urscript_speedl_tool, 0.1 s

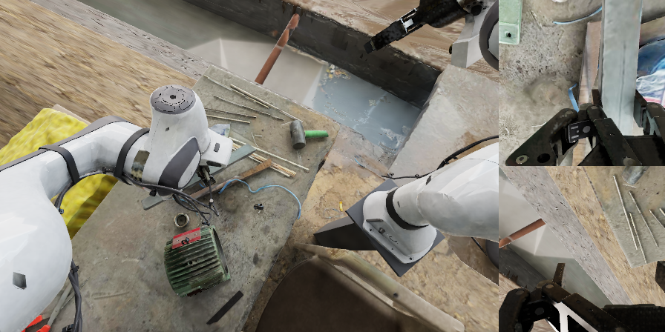R 289 380 432, -24 90 37, -83 1 -56, 88. L -135 641 209, -6 100 -3, -53 0 85, 33. Camera 756, 0 94 34, 100 0 0

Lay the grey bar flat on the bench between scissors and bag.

speedl(in_tool([0.000, 0.000, 0.000, 0.00, 0.00, 0.00]), a=5) # right
rq_move(0) # right
speedl(in_tool([0.146, 0.000, 0.008, 0.02, -0.02, -0.59]), a=5) # left
rq_move(255) # left
